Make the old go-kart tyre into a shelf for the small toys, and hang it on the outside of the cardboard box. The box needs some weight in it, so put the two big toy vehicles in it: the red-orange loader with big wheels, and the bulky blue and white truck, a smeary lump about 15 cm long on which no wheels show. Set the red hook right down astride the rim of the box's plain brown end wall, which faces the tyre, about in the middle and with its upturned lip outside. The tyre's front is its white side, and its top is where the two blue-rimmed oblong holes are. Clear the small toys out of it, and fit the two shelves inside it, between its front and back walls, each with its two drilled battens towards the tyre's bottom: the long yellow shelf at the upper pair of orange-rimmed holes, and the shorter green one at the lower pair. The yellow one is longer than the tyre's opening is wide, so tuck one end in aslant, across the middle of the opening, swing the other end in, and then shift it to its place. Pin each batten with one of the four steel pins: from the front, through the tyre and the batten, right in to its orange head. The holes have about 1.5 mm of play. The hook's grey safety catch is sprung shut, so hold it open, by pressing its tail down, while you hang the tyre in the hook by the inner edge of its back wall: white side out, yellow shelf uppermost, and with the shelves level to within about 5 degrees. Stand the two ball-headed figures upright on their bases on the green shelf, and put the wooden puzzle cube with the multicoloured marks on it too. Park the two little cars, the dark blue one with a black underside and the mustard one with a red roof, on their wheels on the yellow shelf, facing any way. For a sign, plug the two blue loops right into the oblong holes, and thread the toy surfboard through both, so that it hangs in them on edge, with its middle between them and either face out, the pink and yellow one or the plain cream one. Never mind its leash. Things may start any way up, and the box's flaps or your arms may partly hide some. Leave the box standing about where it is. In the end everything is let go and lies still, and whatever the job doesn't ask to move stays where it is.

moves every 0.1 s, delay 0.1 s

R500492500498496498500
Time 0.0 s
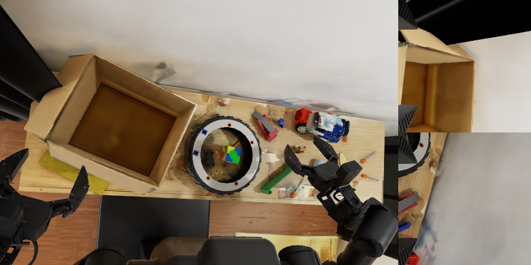C573 R644701262482562577597501522108e672692148 L473668250525559577595501468108e432670142

R500485500497492496500
R502474501495488493500
R501467500493485491500e532439522
R503461501493482489500e528432529
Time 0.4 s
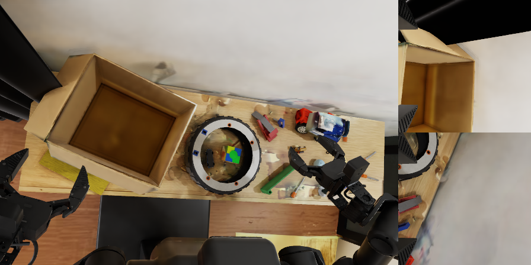C573 R643694262475568569593497536108e680680155 L473668250525559577595501468108e432670142

R503462500491480487500
R503466502492482489500
R502469503494484490500
R501477501494485491500
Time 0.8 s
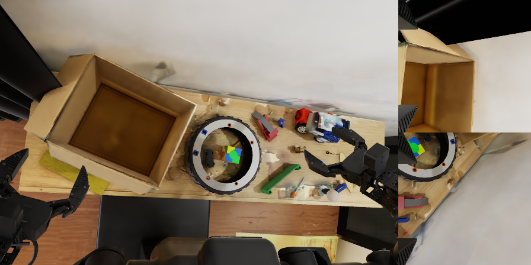C573 R644680262469579552579490561108e688657167 L473668250525559577595501468108e432670142

R500481500494484491500
R499487499493484490500
R499491498492483490500
R499496498490480489500
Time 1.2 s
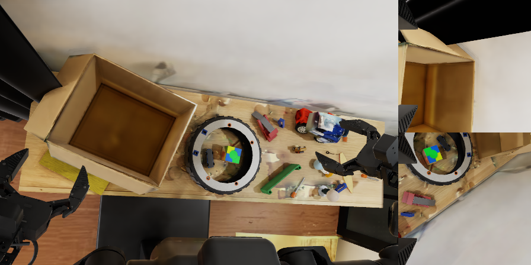C573 R644672262469586540564487576108e688648173 L473668250525559577595501468108e432670142

R502500499489479488500
R506504498491482490500
R509503498493487493500
R512502498495490495500
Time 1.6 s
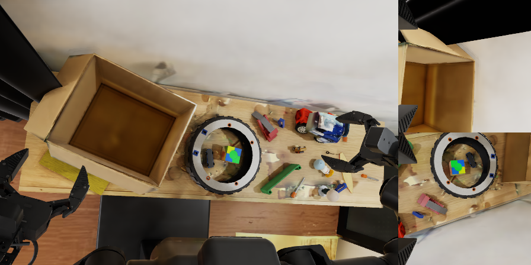C573 R645670261476595519535491593108e687643179 L473668250525559577595501468108e432670142

R513501499496491495500
R517499498496493495500
R521497496497493495500
R528496495498494496500
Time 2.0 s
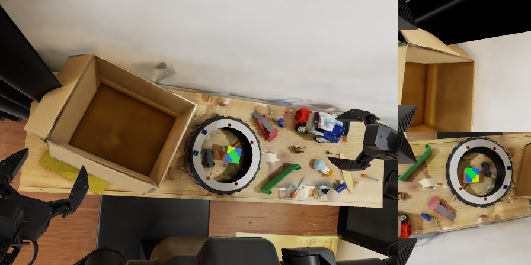C573 R650672260481598509522495597108e687639178 L473668250525559577595501468108e432670142

R532496495498495497500e497481482
R544495493498496497500
R552498491498496497500
R562499489498497498500e495481480
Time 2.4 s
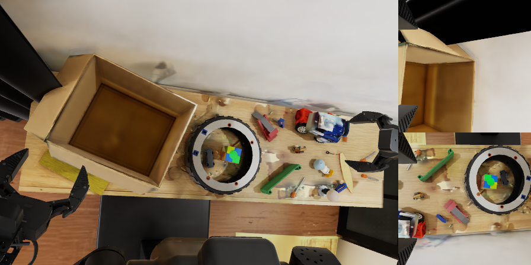C573 R665671257486599504512498599108e686632172 L473668250525559577595501468108e432670142

R568499487498498498500e493478485
R563499488
R552501490499501500500
R536501493e496488502
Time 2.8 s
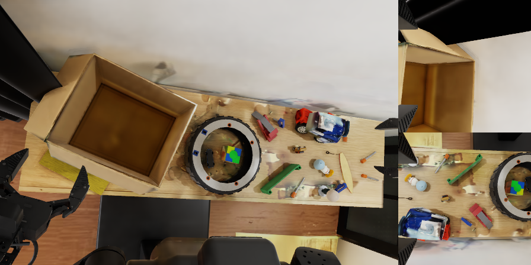C573 R687671253488599502508499600108e684627167 L473668250525559577595501468108e432670142

R526501494e495486502
R515501496499500499500
R509502498
R503501499e496491501
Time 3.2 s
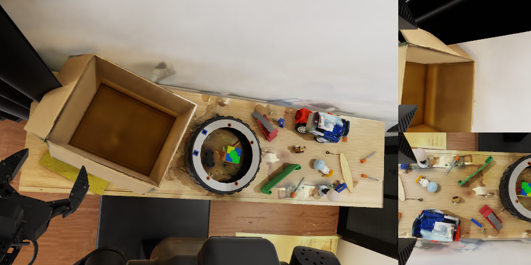C573 R698671251488599501508500600108e683623167 L473668250525559577595501468108e432670142

Re496490501
R502500498
hold
hold
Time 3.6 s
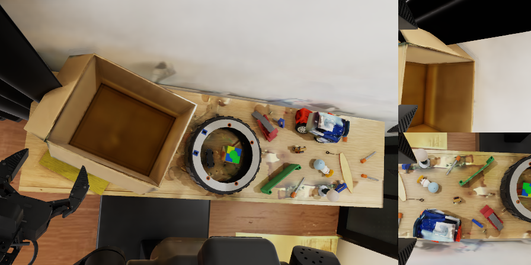C573 R699671251488599501508500600108e682621167 L473668250525559577595501468108e432670143

hold
R500506499502497499500 L515501501499508502500
R499512498505494498500 L530503502499515503500
R498520496509489496500e495494478 L536503502499518503500
R498525495511486495500e493492474 L536504502499518504500e487490525
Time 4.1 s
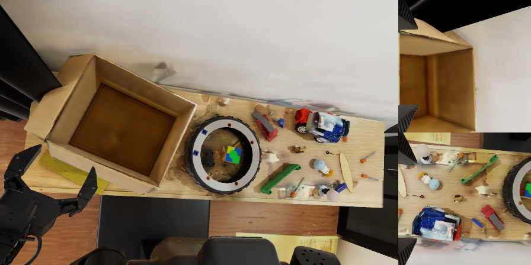C573 R698674251490599507500493600108e682622164 L480669250534561572589504455108e429668149

R510537484511484490500 L536504502499518504500e488485525
R519548479513482487500 L537505501498518504500
R519544481516480492500 L537505501498518504500
R517536487518479497500 L536504501498518504500
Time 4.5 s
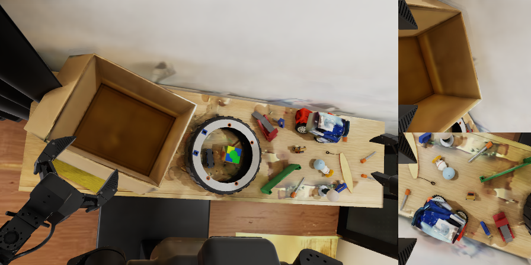C573 R703690247501597525472476593108e680622152 L495670251548564560574507434108e424664161

R516527493520481499500 L536504501499519504500
R512522498522481500500 L536503502499519503500
R509518501523482499500 L537504501498518503500e497480537
R507515503523484499500 L536504501498518504500e500478540
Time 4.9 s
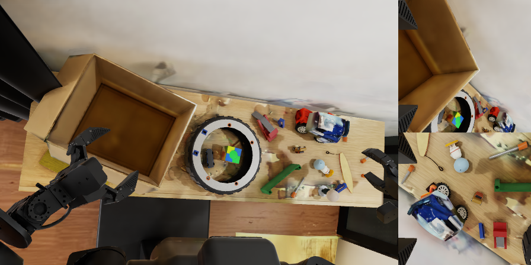C573 R708701244492585552446452569108e682634146 L510671252558568545554510416108e421658177

R504511506522484498500e502531492 L535505501498518504500
R503510509520483496500e501525495 L536504501498518503500
R502510511517480492500 L536505500497518504500
R501509512514478489500 L535505500497518504500
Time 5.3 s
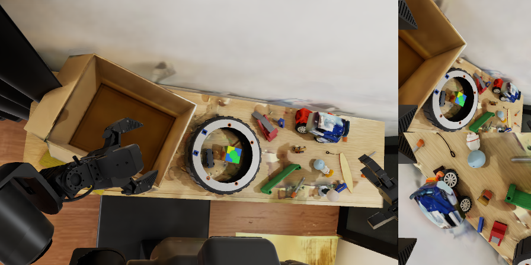C573 R711707246479567571429440536108e683646143 L525673253564572527529510405108e422650195

R499508514511476487500 L535505501498518503500
R499509514509475486500 L535505501498517503500
R499509515506474486500 L535505501498517504500
R500509514504474485500e508494528 L535505501498518504500
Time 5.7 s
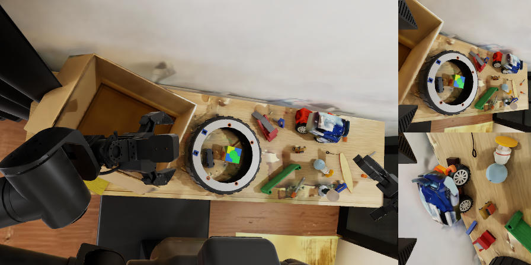C573 R711710251465560572412452498108e685649148 L539674254564576509503510401108e430644214

R500507516503474484500e507495531 L535505501497518504500
R501508513501475484500 L535505501497518504500
R500505515501475485500 L535505502498517503500
R500503517501474485500 L535505502498517503500
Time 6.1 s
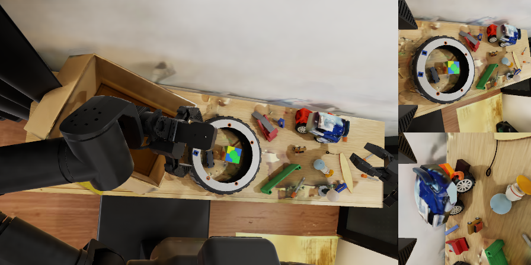C573 R712712257455567559411474462108e687648160 L554676254560580491476507403108e443640231

R500502517500474486500 L534505502497517504500
R500501517500476486500 L535505502497517504500
R500501516500479488500 L520504502498510502500
R499500514499481490500 L506503502
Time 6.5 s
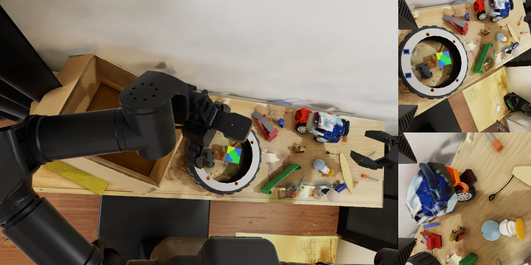C573 R712714262451577541428490432108e688651174 L567677255552582475453503412108e458638243

R500499513499483491500
R499498513499484491500
R499499512499484491500
R499498513499484492500
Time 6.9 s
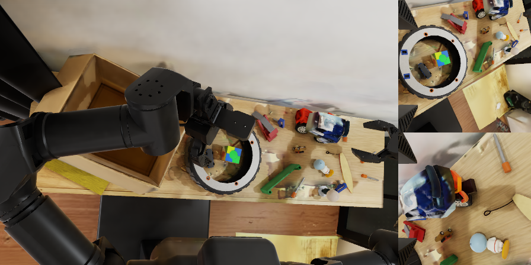C573 R712714266454585526446497416108e686653186 L568677255551582474452502412108e459638244

R500499511499487493500
R501497509499489494500
R501497506499492495500
R502498503498495496500
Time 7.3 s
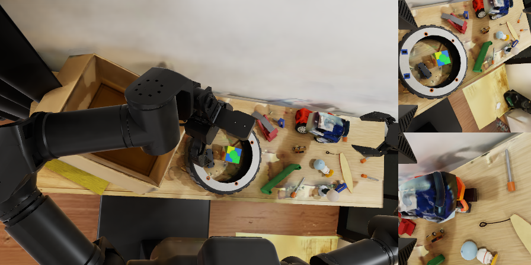C573 R711714270458589517463500407108e684652197 L568677255551582474452502412108e459638244

R501499502499497498500
hold
hold
hold
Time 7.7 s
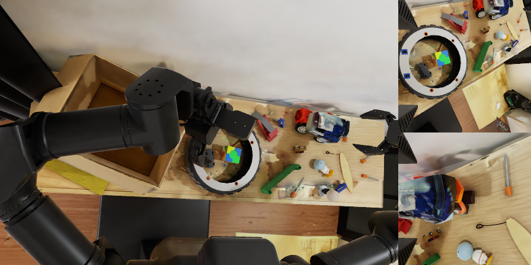C573 R712714270460591514466500406108e682650200 L568677255551582474452502412108e459638244

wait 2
R497515501
R493529502500498500500
R495524499
R495525500
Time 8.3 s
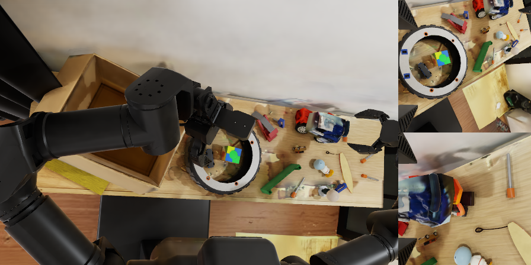C573 R710720271460590514468500405108e682652201 L568677255551582474452502412108e459638244

R494531502
R495523499
R496516499
R497515501
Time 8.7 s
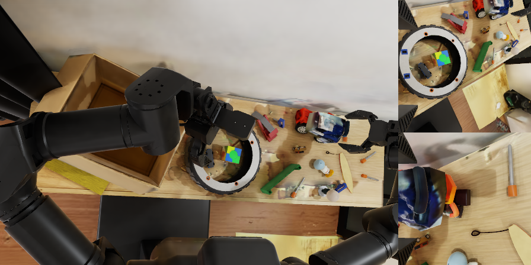C573 R708729272460591513468500405108e682655202 L568677255551582474452502412108e459638244

R496516500
R497515500
R498509500500499500460
R500504499500499500460
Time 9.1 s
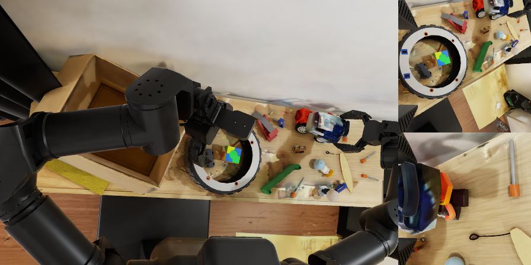C573 R707734272460590514468500405106e681657203 L568677255551582474452502412108e459638244

R501501499500500500460
R500501500500500500460
R500501500500500500460
R500501500500500500460
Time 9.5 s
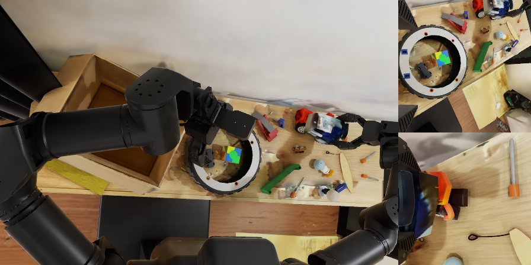C573 R707735272459590513469500405085e681657203 L568677255551582474452502412108e459638244

R500501500500500500460
R500486500
R500471500
R500461503
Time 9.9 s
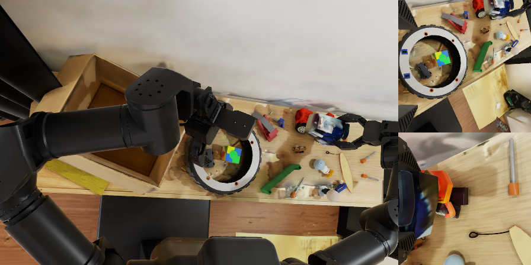C573 R707732271460591512469499405085e681656202 L568677255551582474452502412108e459638244

R499460504
R499475503
R499490503
hold
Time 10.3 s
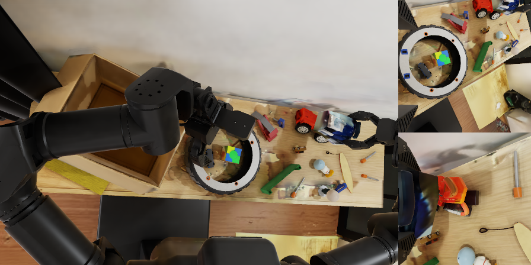C573 R707720272459590513469500405085e683651198 L568677255551582474452502412108e459638244

hold
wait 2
R485495497
R470491494
R459486493
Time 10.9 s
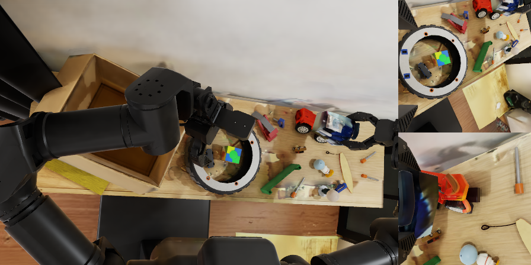C573 R704720271460591513467499405085e685651193 L568677255551582474452502412108e459638244

R456485493
R451484491501499500490
R447484490
R441482489501499499490
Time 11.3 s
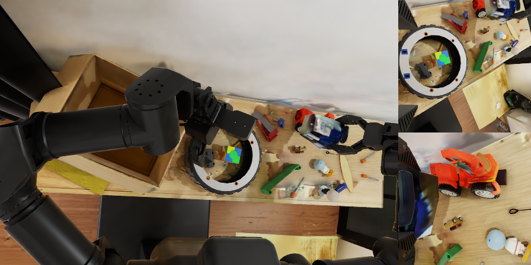C573 R688715267460591513467499406085e688651180 L568677255551582474452502412108e459638244

R438482488
R436481487501499498490
R435481486
R435481486500500498490
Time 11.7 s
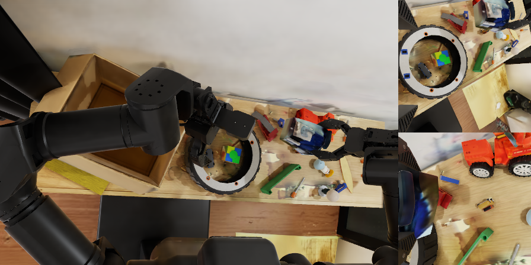C573 R661708261462592513466499406085e688652173 L568677255551582474452502412108e459638244

R436482486500501497490
R437482487500501496490
R439482486499501495490
R449484489499500495490
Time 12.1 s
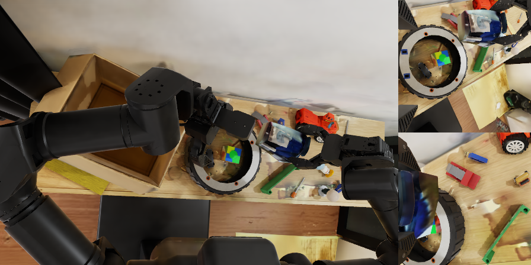C573 R638702256465593513462499407085e688649178 L568677255551582474452502412108e459638244

R459486492500500495490e490486541
R467489495500501496490e488491540
R467492493500500497490
R469491494500501497490
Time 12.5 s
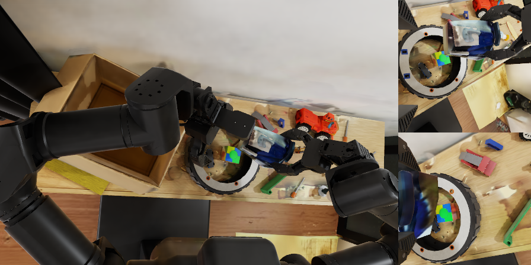C573 R621697252472595513460500408085e684642194 L568677255551582474452502412108e459638244

R472487497500503497490
R470486497499503496490e476457523
R469487496499503496490e473457520
R468488496499503495490
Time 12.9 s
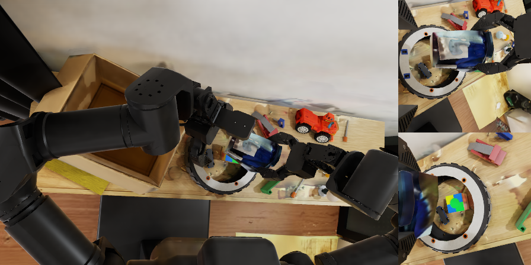C573 R606693248476596511458500409085e675625204 L568677255551582474452502412108e459638244

R467489495499504495490
R470491495499503495490
R475492496499503495490
R482495498500502497490e474470498
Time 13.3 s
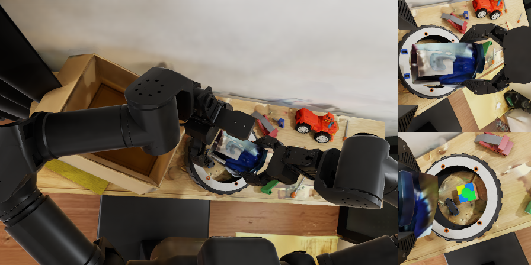C573 R593689245483598510454501411085e662609209 L568677255551582474452502412108e459638244

R488496500500502498490e480477495
R495498500
R497499500
hold
